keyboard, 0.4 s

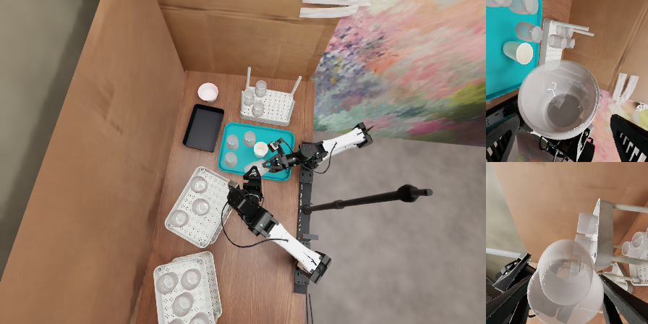R 88 976 252, -96 -12 -26, -15 99 8, 60. L 52 954 207, 16 42 89, -12 -89 44, 90. Camera 1310, 0 96 27, 100 0 0

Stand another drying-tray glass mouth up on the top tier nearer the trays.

R> x19 L> d3 f4 w13 x1
